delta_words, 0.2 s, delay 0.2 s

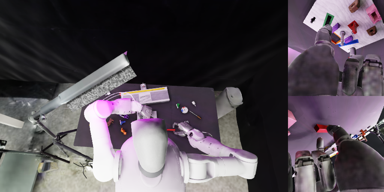R 238 1275 264, -50 87 1, -2 1 -100, 25, tips -43 -79 197, -43 -111 198, -26 -79 97, -5 -80 91, 14 -85 82. L 14 1251 354, 1 100 0, 100 -1 3, 70, tips -51 63 196, -52 147 195, -22 83 95, -3 85 90, 15 90 78. Camera 1301, -1 91 40, 100 1 0

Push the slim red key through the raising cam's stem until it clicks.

R left 3 down 6 away 1 tipaway 0 open 2t500499500i500500500 L right 0 open 2t500500500i500500500
